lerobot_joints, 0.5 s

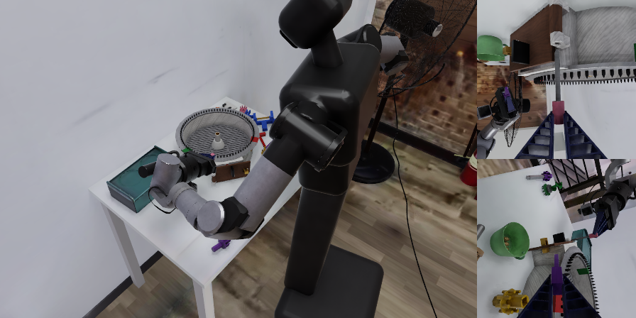R joints 32 -63 16 -116 35 -41 -108, 175 -154 142, 32 89 -32, 42 18 89, 12. L joints -26 47 -24 -88 112 69 -6, 340 67 159, -3 -87 -49, 100 -4 0, 13. Camera -151 858 1044, 31 -65 -70, -90 -44 1
{"right_j1.pos": 31.9, "right_j2.pos": -63.1, "right_j3.pos": 16.1, "right_j4.pos": -115.7, "right_j5.pos": 35.2, "right_j6.pos": -41.2, "right_j7.pos": -107.8, "right_grip.pos": 11, "left_j1.pos": -26.1, "left_j2.pos": 47.1, "left_j3.pos": -23.9, "left_j4.pos": -88.1, "left_j5.pos": 111.7, "left_j6.pos": 68.8, "left_j7.pos": -6.0, "left_grip.pos": 13}

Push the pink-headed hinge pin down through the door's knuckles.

{"right_j1.pos": 31.9, "right_j2.pos": -63.1, "right_j3.pos": 16.1, "right_j4.pos": -115.7, "right_j5.pos": 35.2, "right_j6.pos": -41.2, "right_j7.pos": -107.8, "right_grip.pos": 0, "left_j1.pos": -26.1, "left_j2.pos": 45.8, "left_j3.pos": -24.4, "left_j4.pos": -85.3, "left_j5.pos": 111.4, "left_j6.pos": 69.1, "left_j7.pos": -3.4, "left_grip.pos": 0}
